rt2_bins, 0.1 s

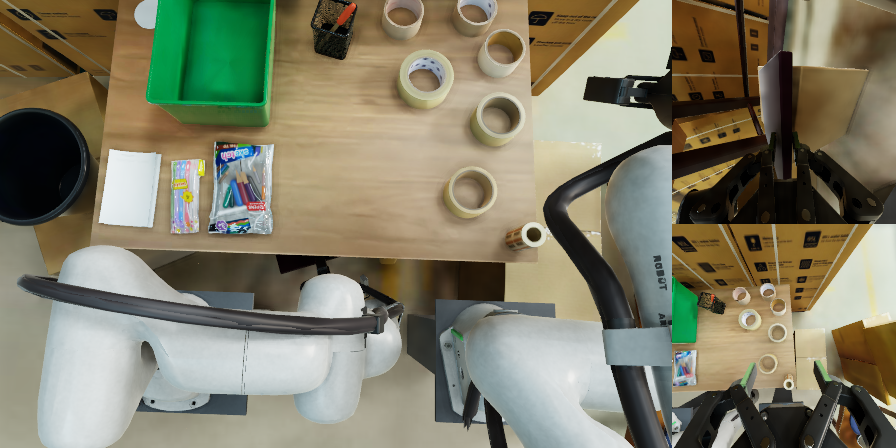R 349 -368 393, 48 0 -88, -2 -100 -1, 85. L 189 46 -386, 84 24 -48, -45 -17 -88, 25. Camera 70 -4 957, 16 1 -99, 4 -100 0

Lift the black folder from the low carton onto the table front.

0 128 128 128 128 128 128 1 126 128 139 129 124 128 255
